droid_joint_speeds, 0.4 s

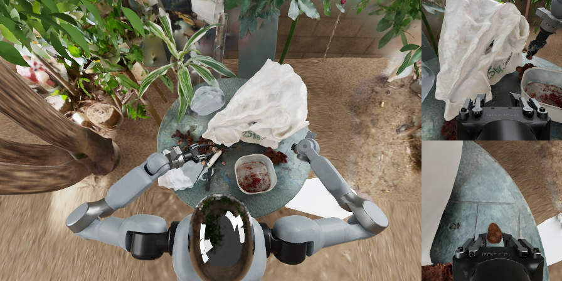R joints -36 24 -19 96 123 -30 61, 488 -454 42, 33 -18 -93, -48 -88 0, 30. L joints 58 -28 3 -121 -48 26 15, 430 42 193, 46 -76 -47, -85 -52 0, 47. Camera -19 13 1313, 41 2 -91, 2 -100 -2

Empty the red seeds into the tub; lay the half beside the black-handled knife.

[0.06, -0.39, -0.17, 0.28, -0.41, -0.25, -0.70, 0.77, -0.38, -0.20, 0.27, 0.28, 0.27, -0.04, 0.56, 0.54]
